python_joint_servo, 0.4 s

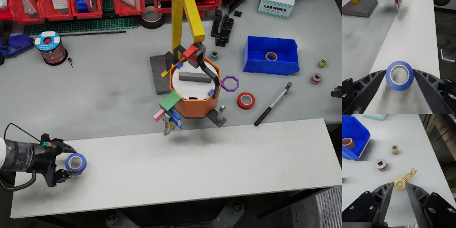R joints 34 -17 -48 -69 95 43 9, 554 -554 47, 57 -5 -82, -8 -100 1, 24. L joints -23 -1 23 -95 -39 16 -79, 370 306 54, 14 -57 -81, -97 -25 0, 58. Camera 94 51 899, 44 -4 -90, -8 -100 0
right.servo_j([0.594, -0.290, -0.844, -1.197, 1.666, 0.751, 0.165])
right.gripper.move(0.024)
left.servo_j([-0.395, -0.018, 0.398, -1.649, -0.676, 0.275, -1.375])
left.gripper.move(0.058)

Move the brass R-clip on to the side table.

right.servo_j([0.718, -0.167, -0.850, -1.397, 1.510, 0.822, 0.214])
right.gripper.move(0.000)
left.gripper.move(0.017)
